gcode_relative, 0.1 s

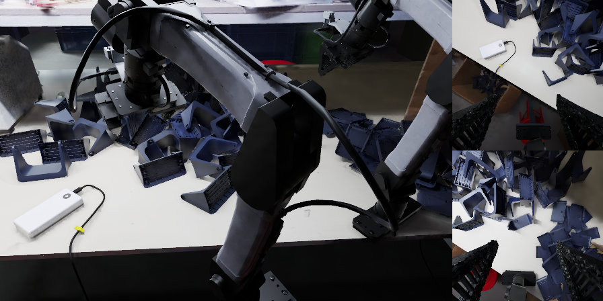R 280 -269 316, 46 2 -89, 2 -100 -1, 94. L 277 275 316, 47 -1 -88, 0 -100 1, 94. Camera -252 432 616, 69 -46 -57, -55 -83 0

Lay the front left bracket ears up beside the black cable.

T2 G91 G1 X12.3 Y1.7 Z-0.6 A0.1 B-0.2 C0.1 S54.0
